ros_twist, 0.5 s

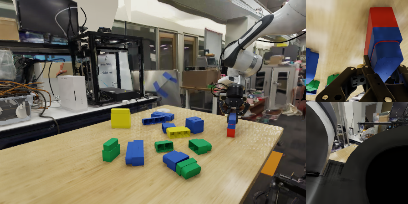R 505 -241 58, -29 54 -79, -89 -46 1, 31. Camera 106 499 316, 79 -58 -21, -59 -81 -1

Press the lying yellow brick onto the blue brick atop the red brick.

twist: {linear: {x: -0.005, y: 0.002, z: 0.001}, angular: {x: 0.01, y: 0.02, z: 0.00}}
gripper: {position: 0.085}
